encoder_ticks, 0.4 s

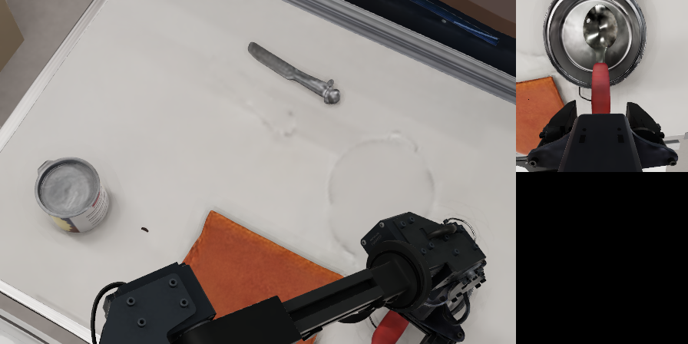R joints -32 19 17 -3 64 -22, 247 -168 59, -20 3 -98, -18 -98 0, 56. Camera 76 -114 757, 33 17 -93, 47 -88 0
1686,2265,2239,2015,2781,1800,56

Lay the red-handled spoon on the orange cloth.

1683,2272,2256,2016,2757,1804,56
